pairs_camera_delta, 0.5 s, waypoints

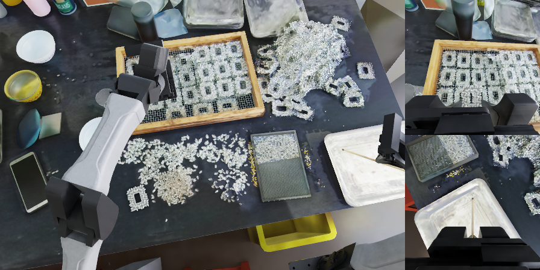R 499 72 752, -40 18 90, 34 -88 33, 2. L -122 -121 788, -4 -31 95, 98 -17 -1, 46. Camera 763, -1 -34 -94

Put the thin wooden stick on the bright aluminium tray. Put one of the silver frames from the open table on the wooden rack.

R: position x=+3 y=+3 z=+6 rotation rx=+0.0 ry=+0.5 rz=-0.4 grip=-2 | L: position x=+8 y=+15 z=+23 rotation rx=-2.4 ry=+0.0 rz=-0.1 grip=-45
